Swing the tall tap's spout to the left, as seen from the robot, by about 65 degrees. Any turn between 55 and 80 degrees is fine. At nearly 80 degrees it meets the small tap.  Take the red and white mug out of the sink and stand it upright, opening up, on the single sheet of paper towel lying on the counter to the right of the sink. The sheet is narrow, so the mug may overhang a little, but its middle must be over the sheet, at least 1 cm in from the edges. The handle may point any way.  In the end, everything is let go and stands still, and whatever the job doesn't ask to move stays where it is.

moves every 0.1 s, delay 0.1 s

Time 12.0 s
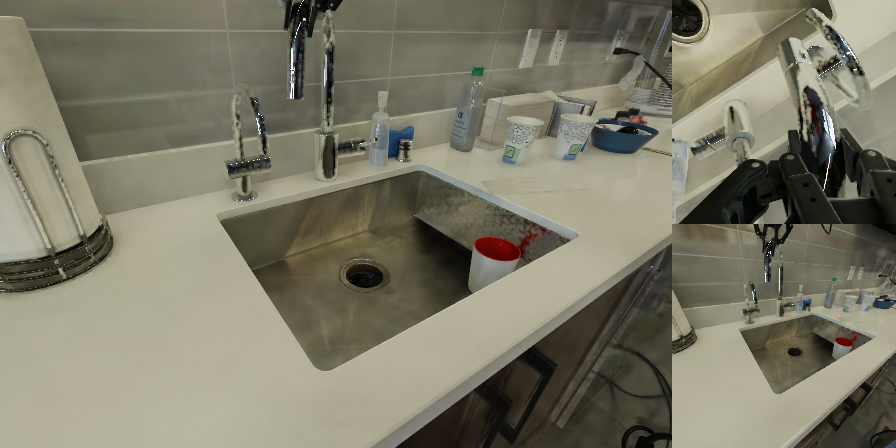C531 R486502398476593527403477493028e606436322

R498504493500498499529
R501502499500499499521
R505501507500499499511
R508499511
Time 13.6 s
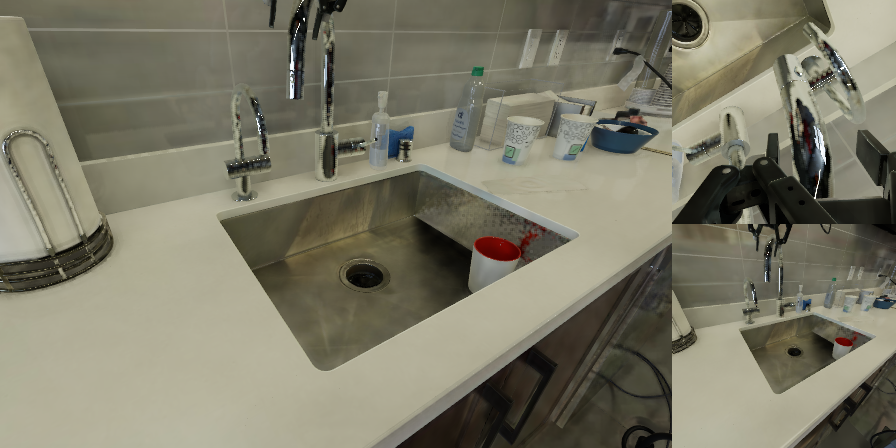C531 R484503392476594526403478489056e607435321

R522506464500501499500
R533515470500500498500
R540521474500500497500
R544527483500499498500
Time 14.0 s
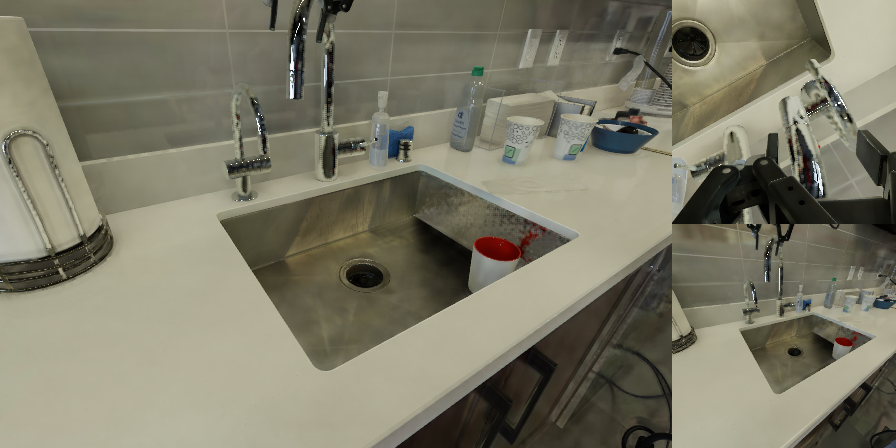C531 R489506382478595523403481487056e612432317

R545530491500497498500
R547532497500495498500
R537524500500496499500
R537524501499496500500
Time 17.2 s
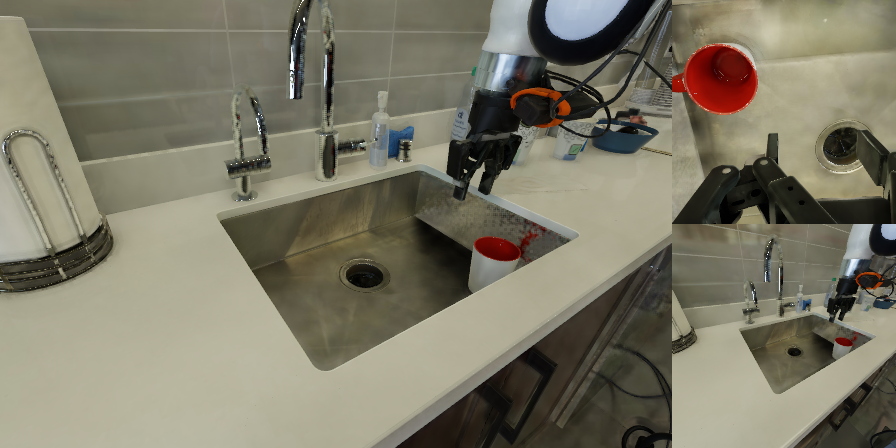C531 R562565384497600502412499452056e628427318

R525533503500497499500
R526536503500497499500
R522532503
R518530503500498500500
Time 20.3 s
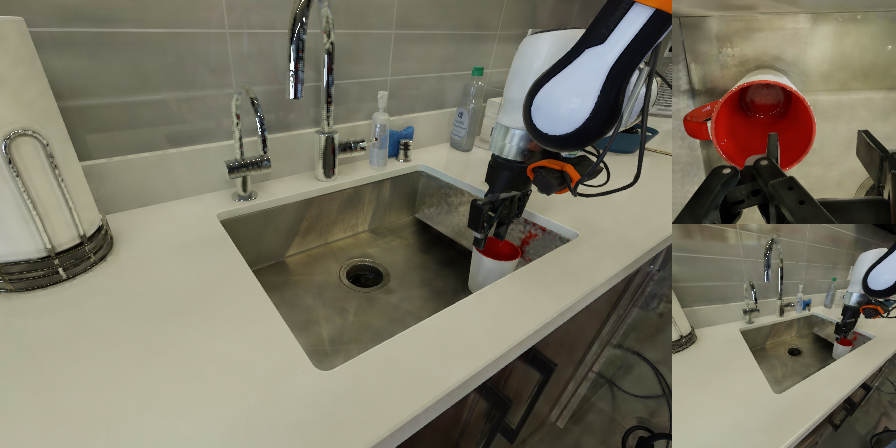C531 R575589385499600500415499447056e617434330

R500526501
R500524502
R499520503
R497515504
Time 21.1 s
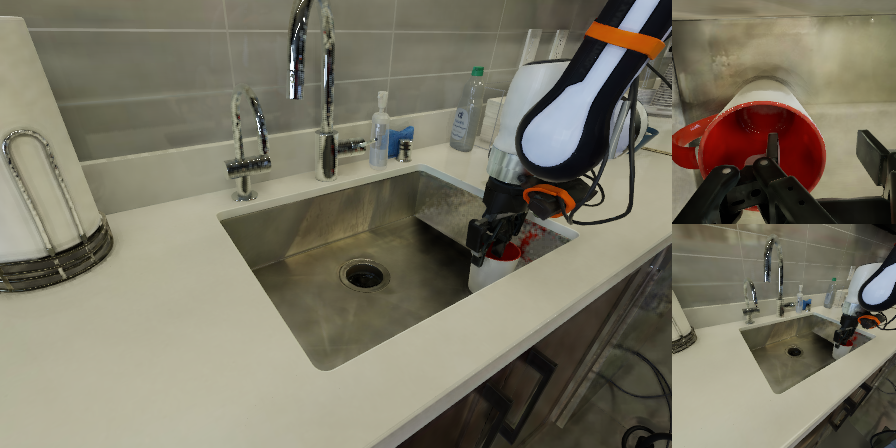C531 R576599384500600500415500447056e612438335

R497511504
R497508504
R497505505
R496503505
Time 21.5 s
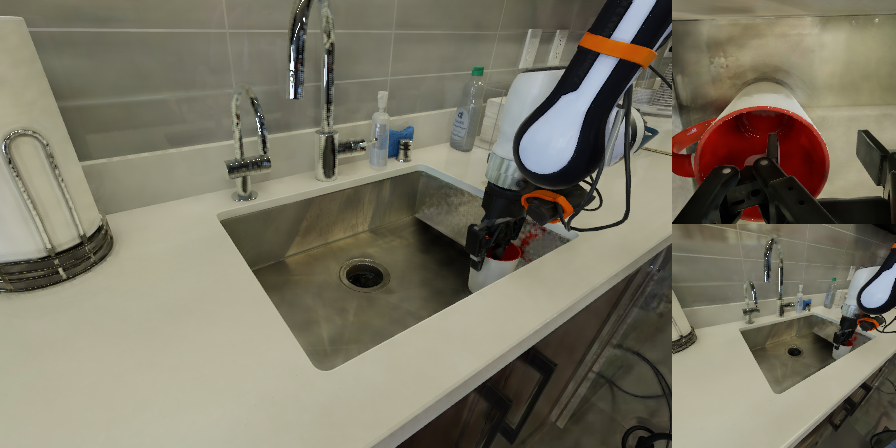C531 R576601384500600500415500447056e611440337

R497502504
R498502502
hold
hold
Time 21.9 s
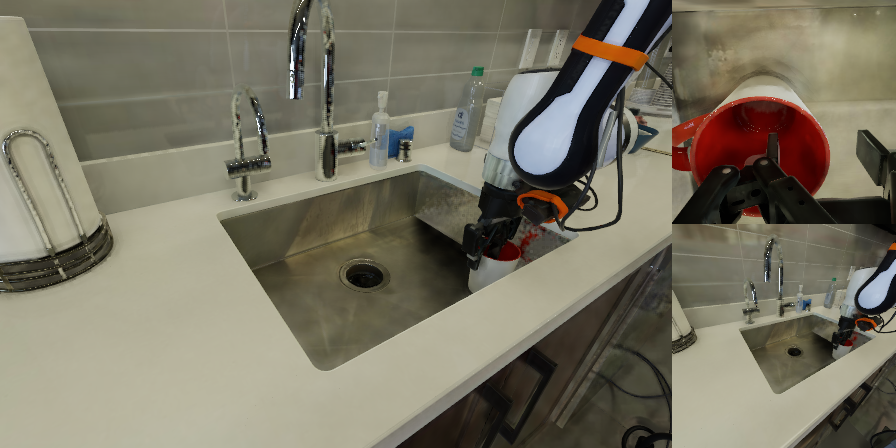C531 R575602385500600500415500447056e610440337

hold
hold
hold
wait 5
R501499499500499500460
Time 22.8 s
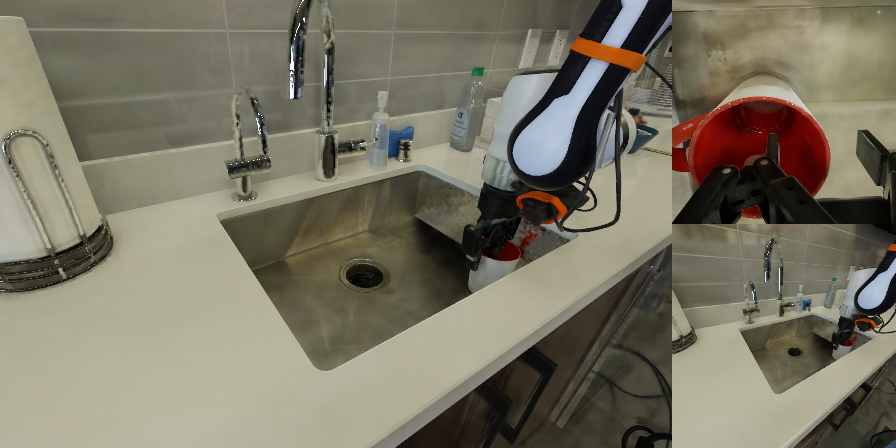C531 R575602385500600500415500447056e610441338

R501499499500499500460
R501499499500499500460
R501499499500500500460
R501499499500500500466
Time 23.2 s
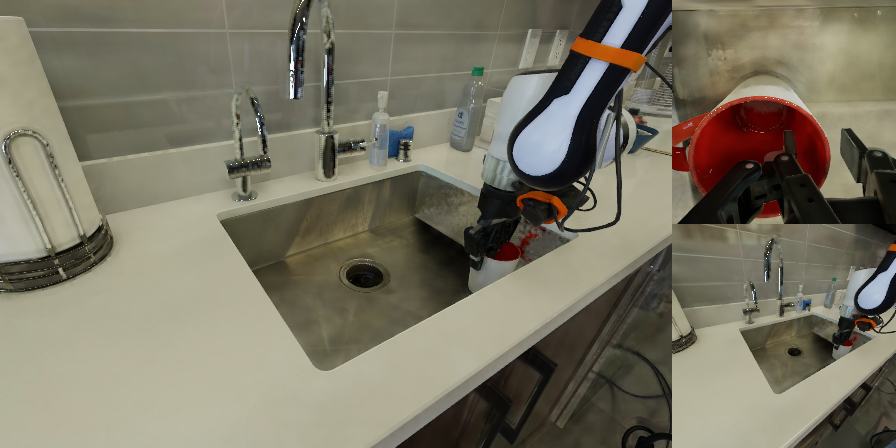C531 R575602385500600500415500447029e610441338

R501499499500500500476
R501499499500500500485
R501499499500500500494
R501499499500500500494
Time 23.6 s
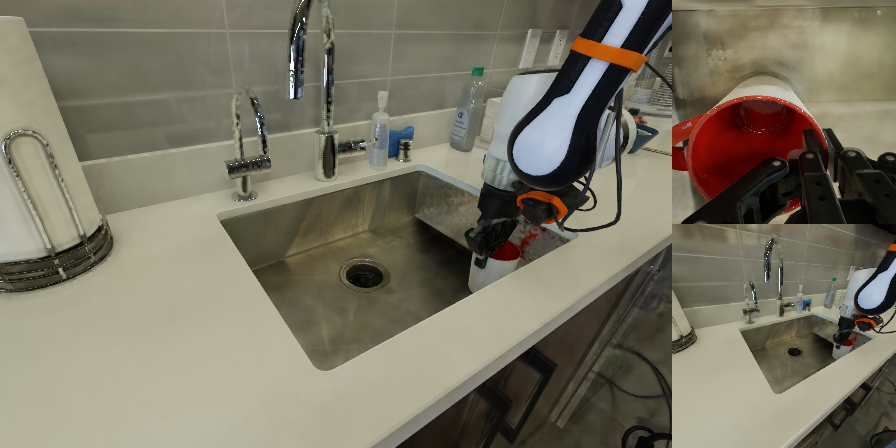C531 R575602385500600500415500447006e610440337

R501499499500500500494
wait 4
R499495498
R498490498
R494476496
R491462496
R486443499
R484428502
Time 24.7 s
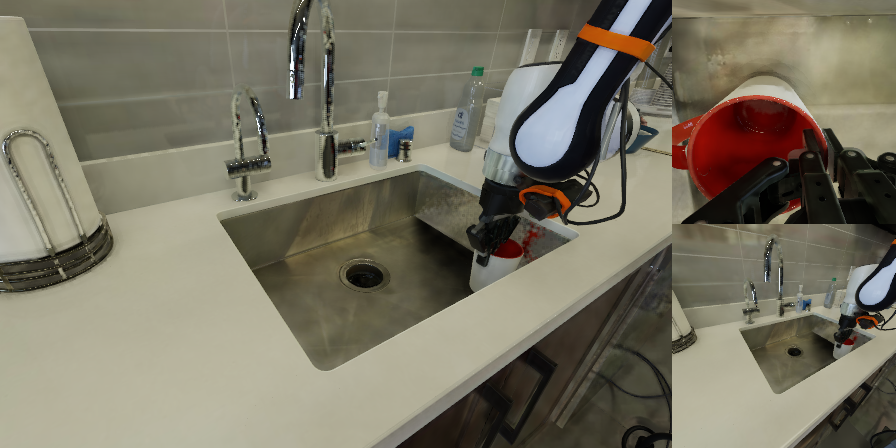C531 R574598384500600498416499446006e612438334

R484420508
R485417512
R485418518502502500494
R485420523502503499494
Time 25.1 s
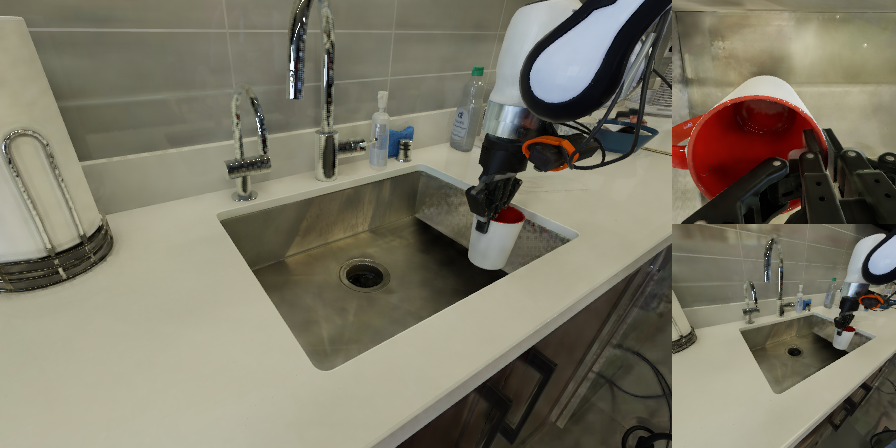C531 R570578385500600498417498445006e622430324

R485429525502503499494
R486437525503503499494
R489453521503502499494
R491466518503502498494
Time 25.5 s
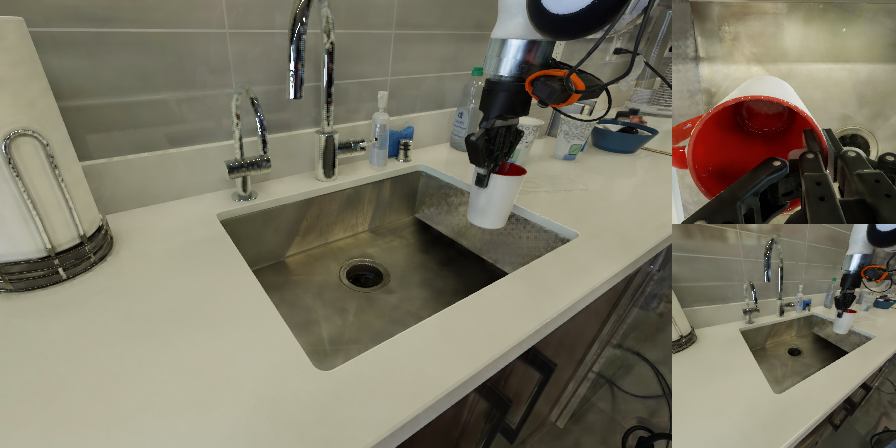C531 R567558389499600497417497445006e631426317

R494479514503503498494
R496488512502503498494
R496492511502503498494
R497493511503503498494
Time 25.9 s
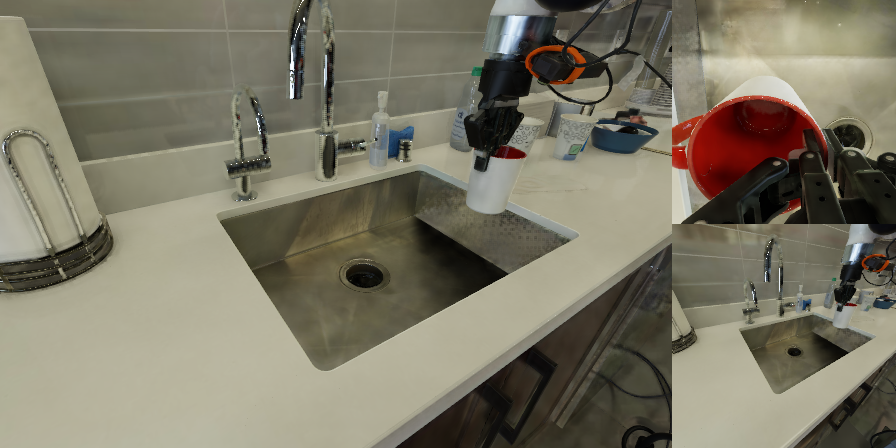C531 R566553391499600497417497445006e633425316

R496493511503503499494
R496493511503503499494
R496494509502502499494
R496496506
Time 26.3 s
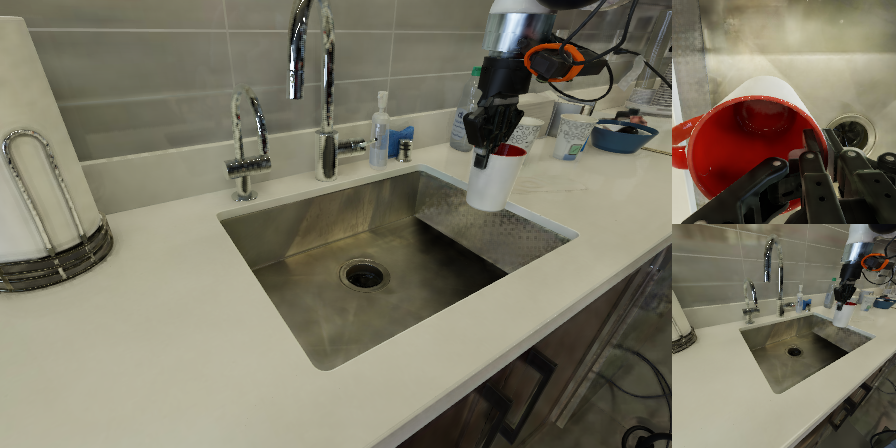C531 R566552392499600499416499446006e633425316

R497499503
R498502501
R499503501
R500504500
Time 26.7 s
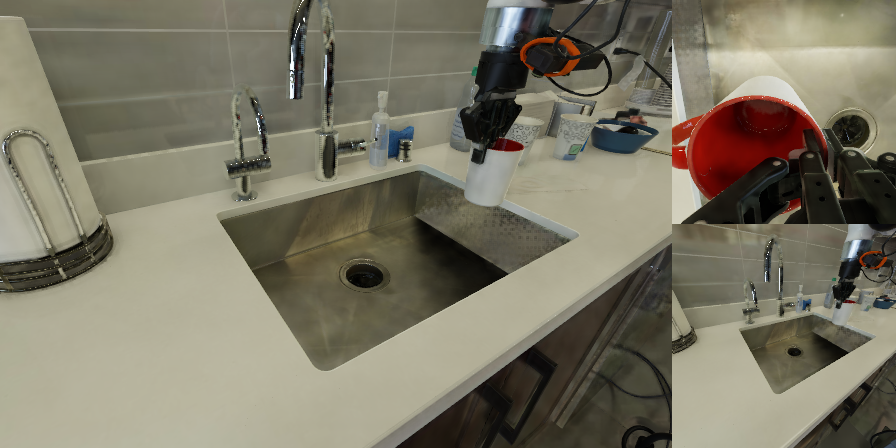C531 R565551393500600500415499447006e633425316

R500503501
hold
hold
hold
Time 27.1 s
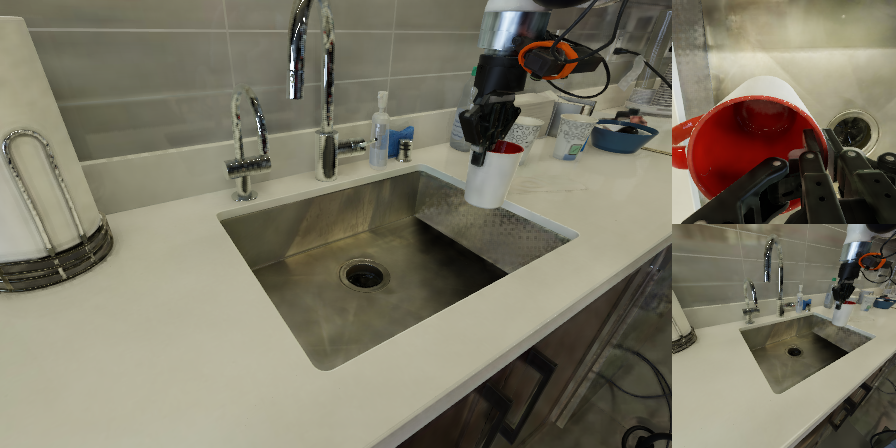C531 R565552393500600499415500447006e632426316

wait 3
R505499503
R509499507
R520498516
R530497524
R526497521
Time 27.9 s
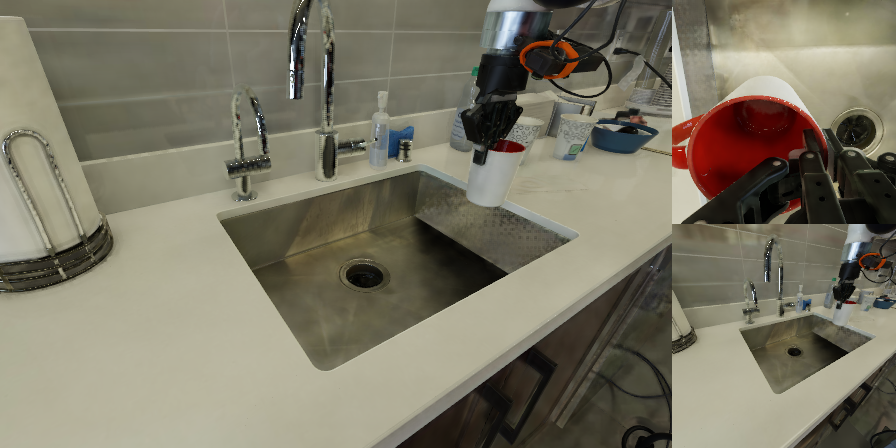C531 R567552396500600499415500448006e633426317

R530496523
R531496524501498500494
R534496527
R538496529
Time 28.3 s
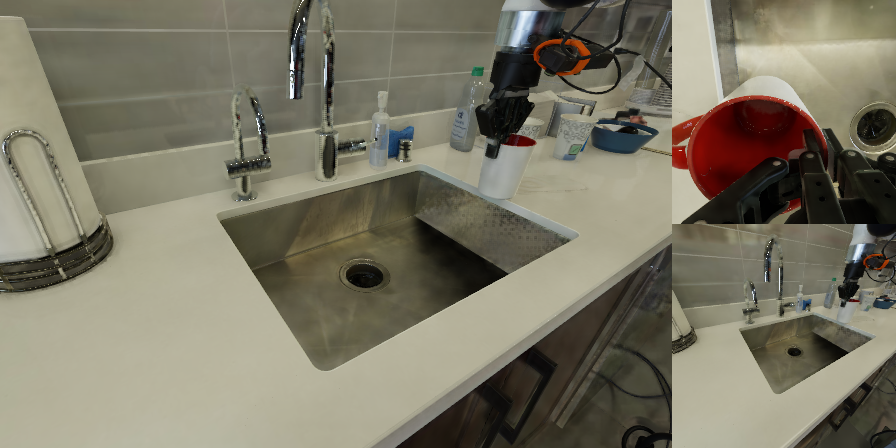C531 R577551404500600500414500449006e634426318

R539496531500497501494
R539496531500497501494
R539497532500497501494
R538497531
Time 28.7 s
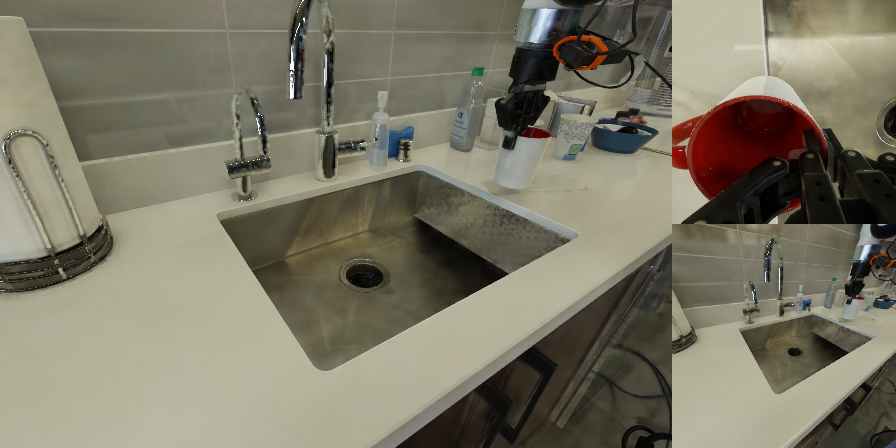C531 R588550412500600501414501448006e636426319

R536498531
R535499531
R535500532
R532501531
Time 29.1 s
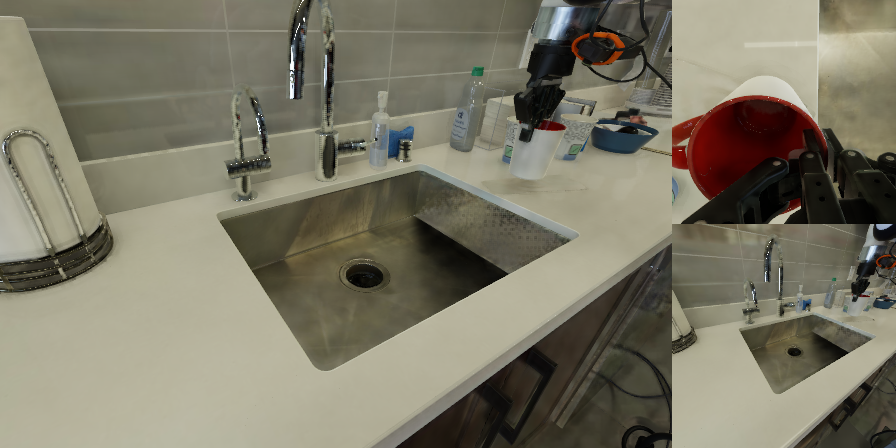C531 R601549423501600502415502448006e637426322

R527507527499498502494
R521511523499498502494
R515515518499498503494
R510514514499498503494
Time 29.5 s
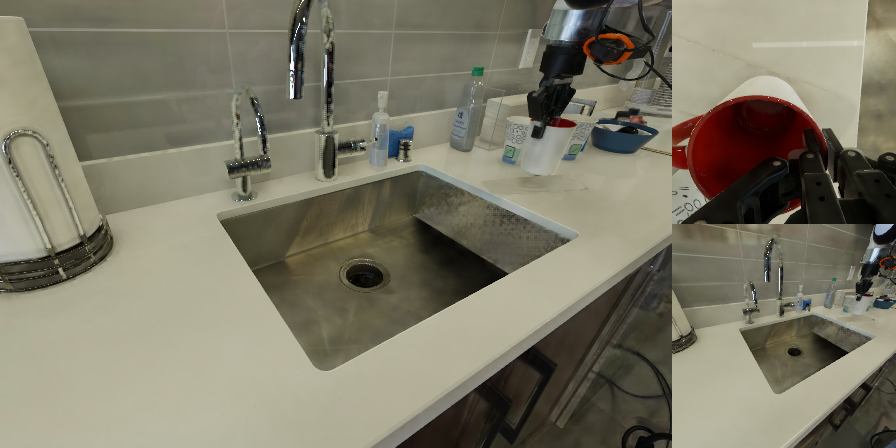C531 R610550429502600501415502448006e635428326

R504515511500499503494
R500514509501499503494
R498514507501499503494
R497513506501499503494
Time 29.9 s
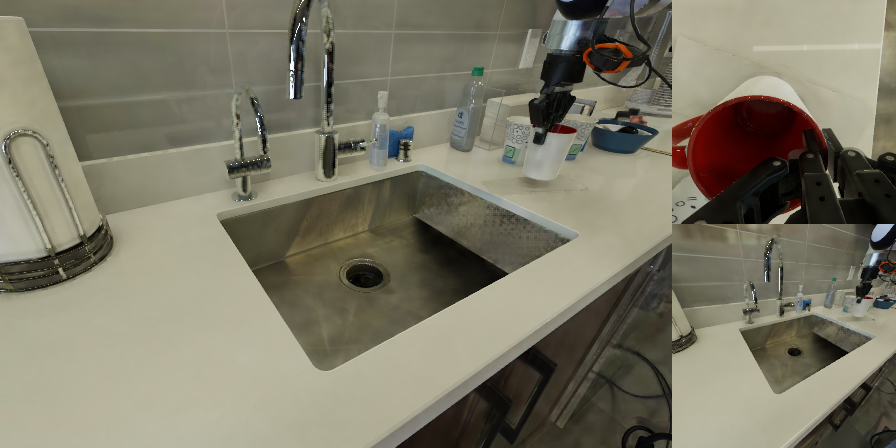C531 R612554431502600500415502448006e634429329

R497509505501499503494
R497509505501498503494
R497509505502498503494
R497510505502499504494
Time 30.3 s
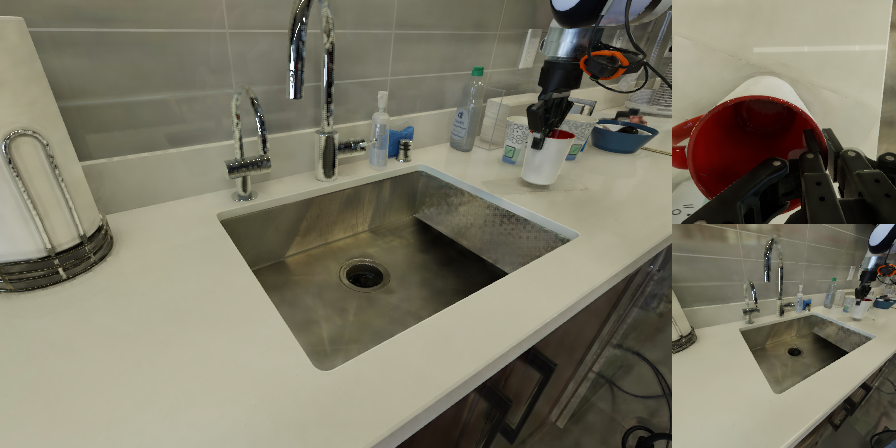C531 R612556431502600500415502447006e633430331

R497509504501499504494
R497507503501499504494
R497505503501499503494
R497503504502499503494
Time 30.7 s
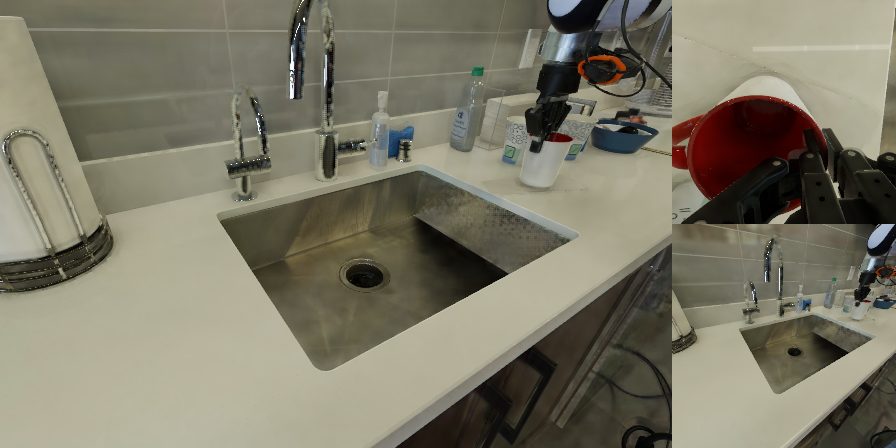C531 R612558431502600500415502447006e632430332

R497502504502499503494
R497502503502499503494
R498502502501499503494
R499502500
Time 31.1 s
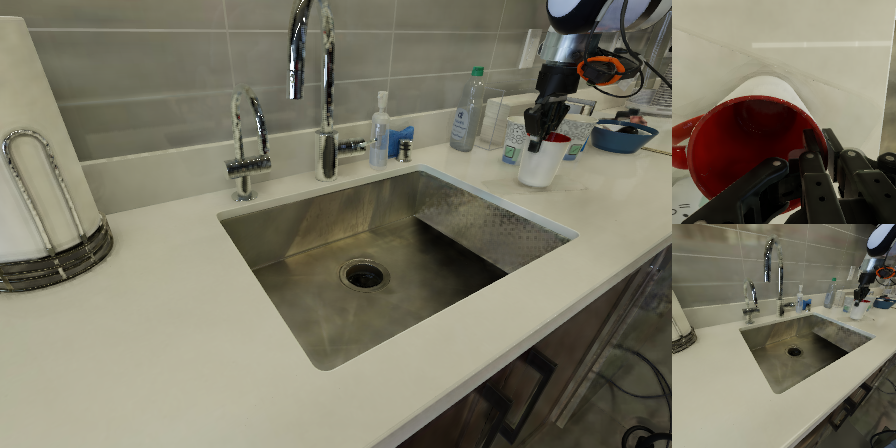C531 R612558432501600501415501447006e632430332

R500502499
hold
R500500498
R500500498
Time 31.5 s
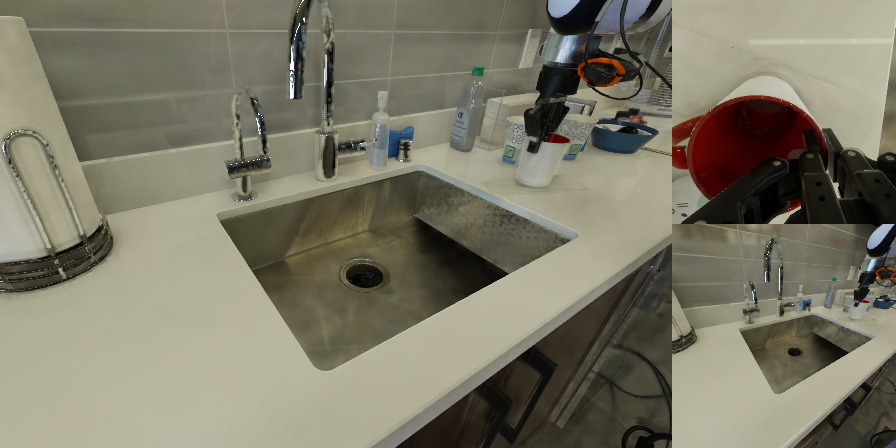C531 R612559433499600502415500447006e632430332

R500500498
R500500498
R500500498
R500500498
R500500498
R500500498500500500540
R500500498500500500540
R500500498500500500538
R500500498499500500529
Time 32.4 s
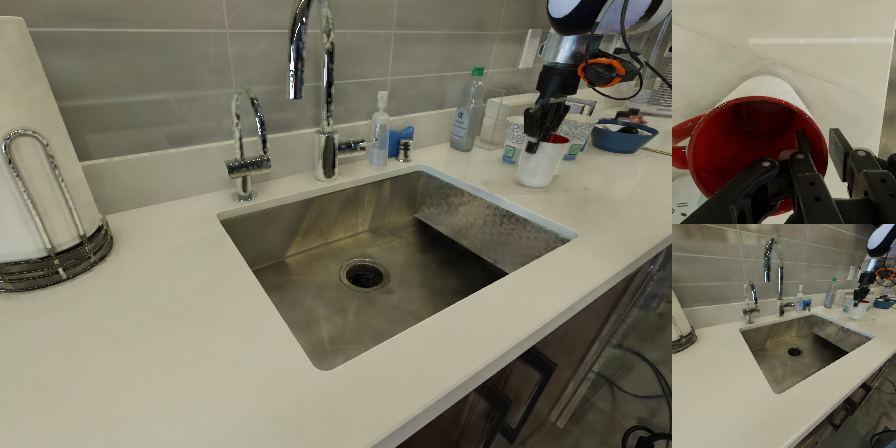C531 R611559433499600502415500447021e632430332

R500500498499500500520
R500500499499500500511
hold
hold
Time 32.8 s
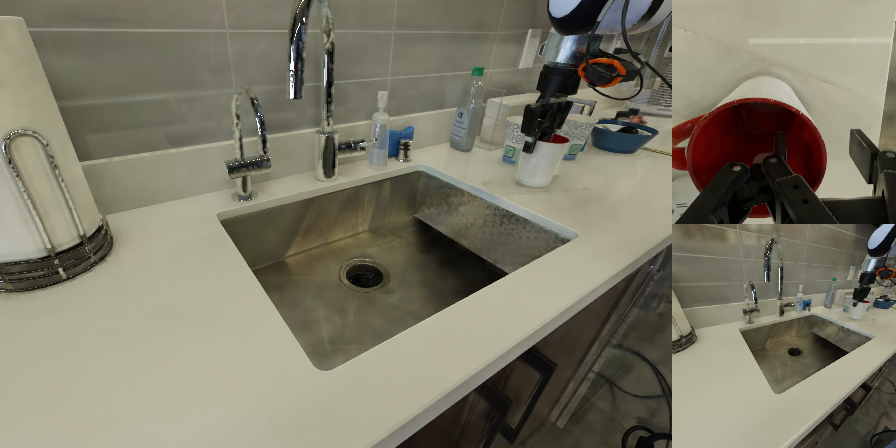C531 R611558432499600502415500447046e632430332

hold
hold
hold
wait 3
R500495501
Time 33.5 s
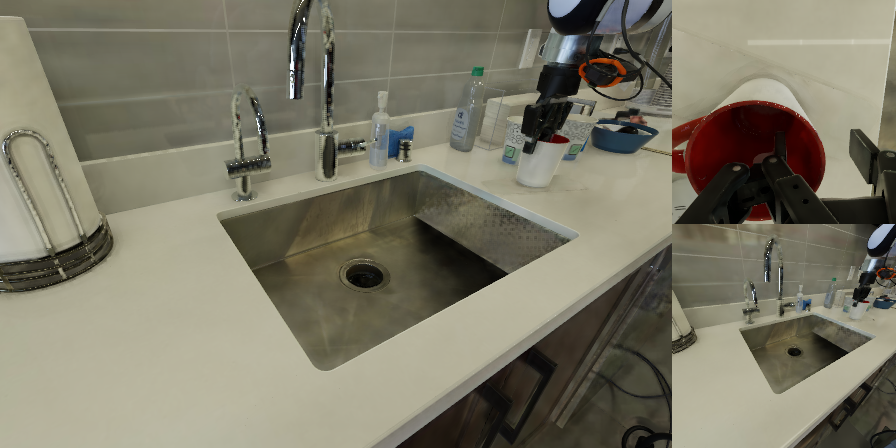C531 R611559432499600501415500447046e632430332

R500490501
R500476502
R500463502
R504448497501500499514
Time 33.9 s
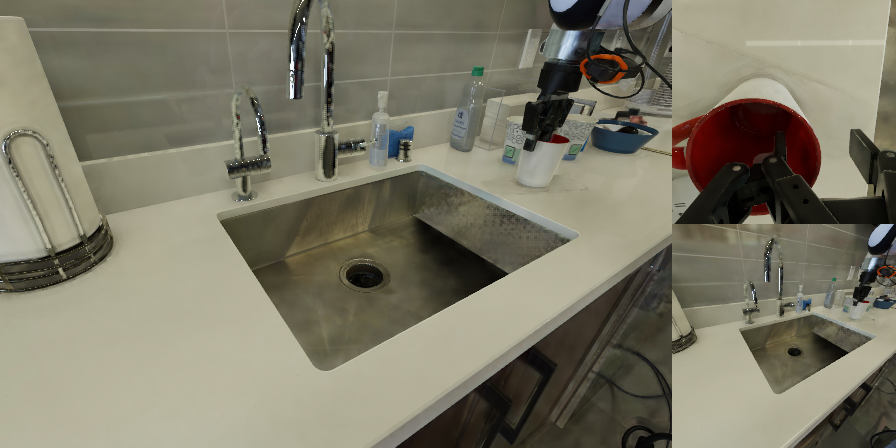C531 R611555432498600500416498446046e634429330

R509438493501500498514
R515439487501501498530
R518445483502502497521
R517460485502503497524
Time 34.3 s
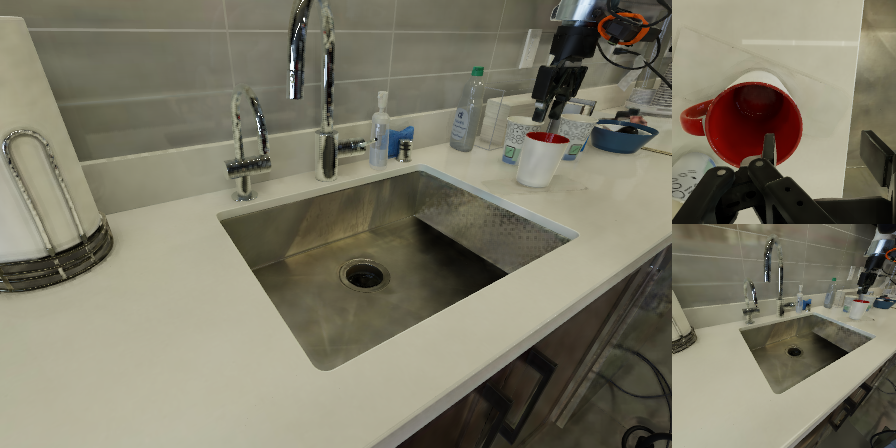C531 R611540430496600500417497444064e639426323

R515474487502503497517
R511489491501503497508
R509499495501503496500
R507503498501503496500
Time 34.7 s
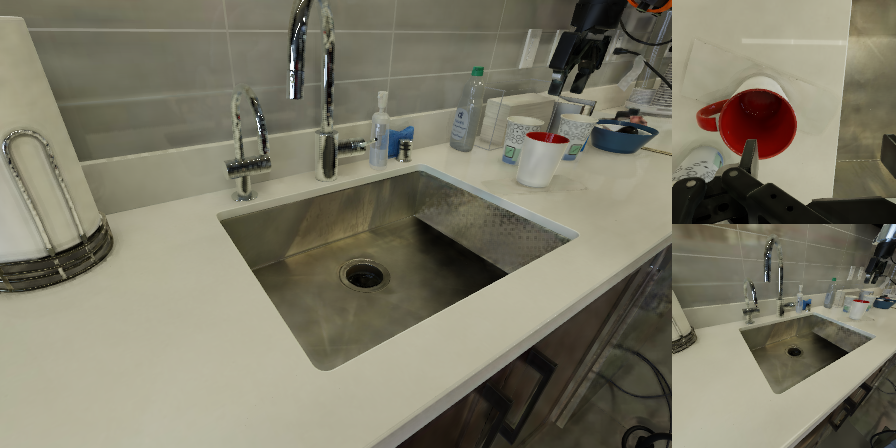C531 R614530426495600501417496444084e645424316

R507504500501503496500
R506503501501503496500
R506502502501503496500
R505502502501503497500
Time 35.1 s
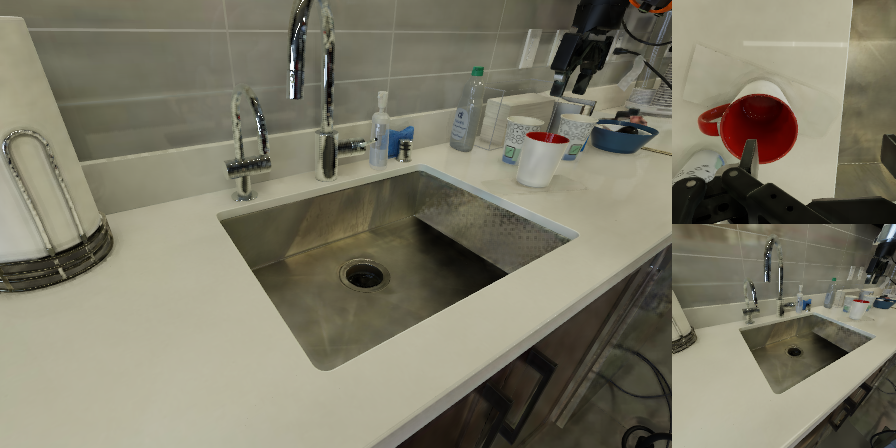C531 R615531426497600501416498445084e645424315

R502502501
hold
hold
R498500502
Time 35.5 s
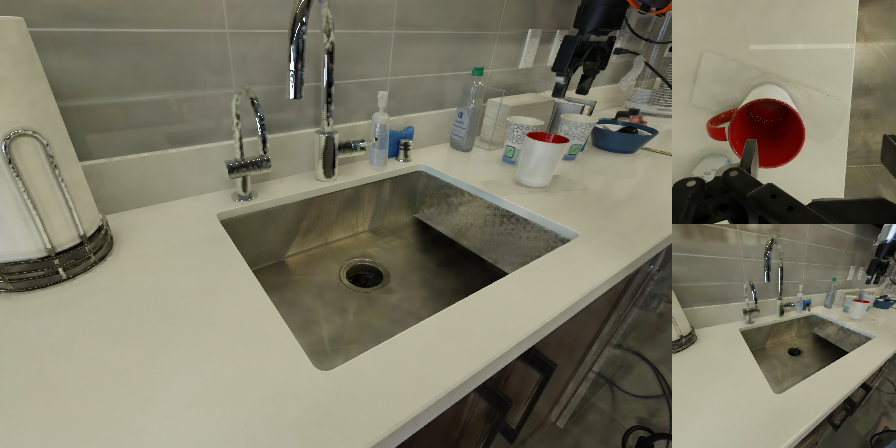C531 R616531425499600501415500447084e645424315

R499500502
R499500502
R500500502
hold
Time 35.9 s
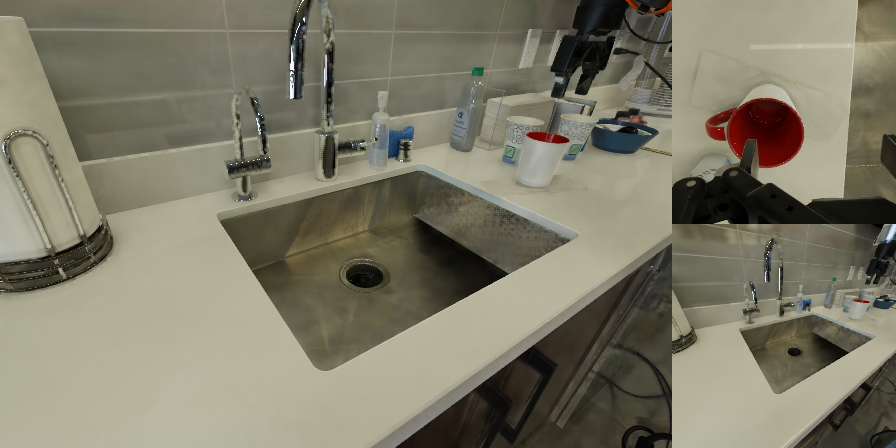C531 R615531426499600501415500447084e645424315

hold
hold
hold
hold
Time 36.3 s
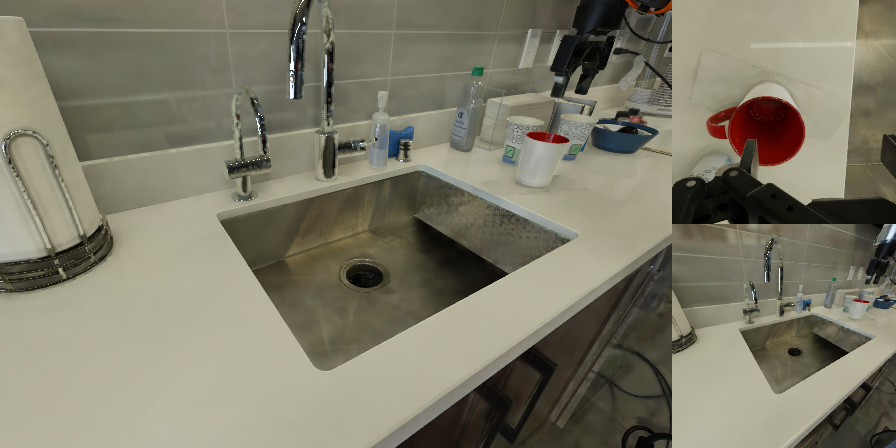C531 R616531426499600501415500447084e645424315

hold
hold
hold
hold
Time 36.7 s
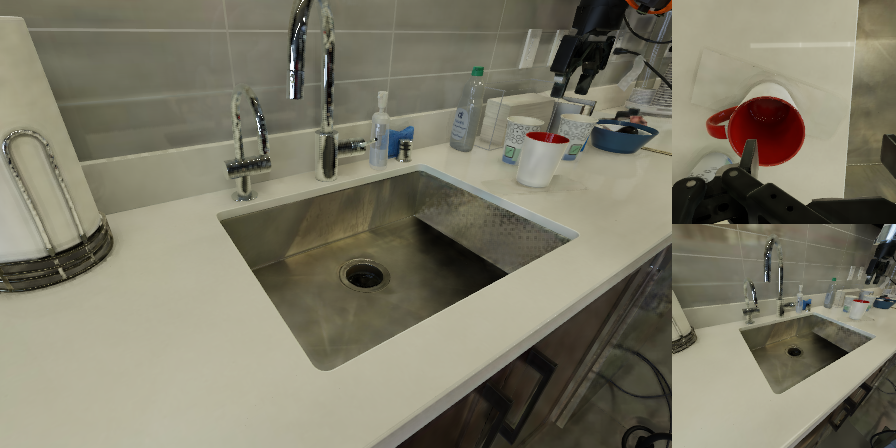C531 R616531426499600501415500447084e645424315

hold
hold
hold
hold
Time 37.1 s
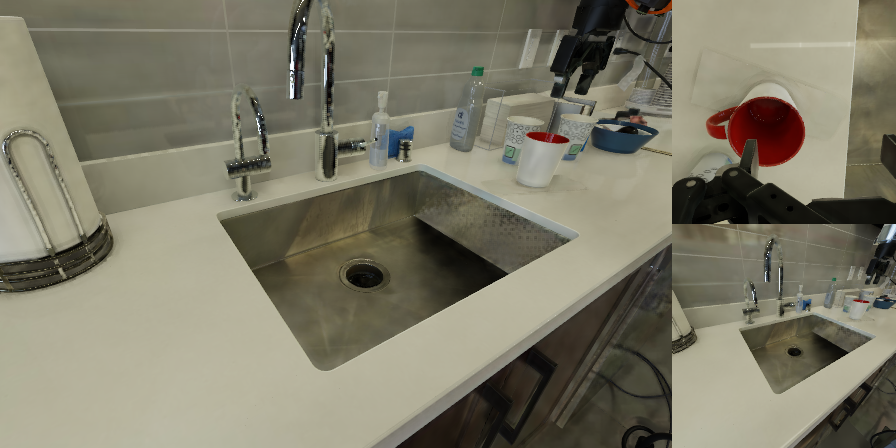C531 R616531426499600501415500447084e645424315

done
